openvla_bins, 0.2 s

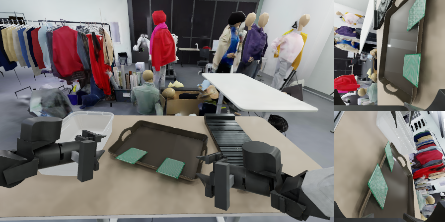R 108 181 498, -81 4 58, 4 -99 12, 51. L -225 113 527, 62 4 78, -8 100 1, 50. Camera 477, 3 -89 -46

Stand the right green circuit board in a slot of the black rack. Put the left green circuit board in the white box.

118 134 129 139 120 121 174 131 144 135 126 131 138 172
